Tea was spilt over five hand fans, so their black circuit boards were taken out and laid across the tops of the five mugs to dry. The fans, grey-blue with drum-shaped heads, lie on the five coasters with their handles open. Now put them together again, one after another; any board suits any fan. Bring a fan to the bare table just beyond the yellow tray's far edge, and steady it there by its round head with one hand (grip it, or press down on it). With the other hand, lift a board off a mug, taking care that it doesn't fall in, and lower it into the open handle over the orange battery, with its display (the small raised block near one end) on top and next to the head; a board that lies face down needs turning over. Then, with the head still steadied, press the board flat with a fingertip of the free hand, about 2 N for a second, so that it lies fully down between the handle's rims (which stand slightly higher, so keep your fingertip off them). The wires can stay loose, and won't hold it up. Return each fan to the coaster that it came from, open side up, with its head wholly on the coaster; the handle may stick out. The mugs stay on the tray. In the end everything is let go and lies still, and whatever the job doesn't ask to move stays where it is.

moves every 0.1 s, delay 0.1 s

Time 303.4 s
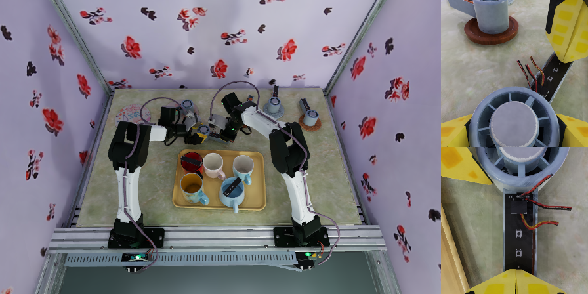C560 R503732394464592511532501595000 L483732403588541524527499404059

R497496503503500502500
R498496502
R499496501
R500496500
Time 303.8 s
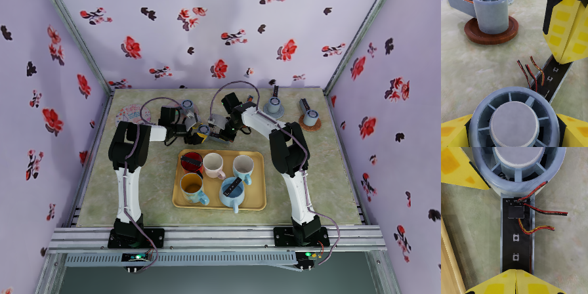C560 R503732395463592513532500595000 L483732403588541524527499404059

R500496500
R500496500
R500496500
R500497500
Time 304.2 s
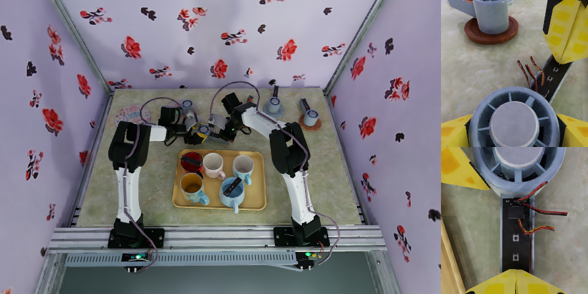C560 R502732395462592514532499595000 L483732403588541524527499404059

R500497500
R500497500
R500497500
R500497500
R500497500
R500497500
R500497500
R500498500
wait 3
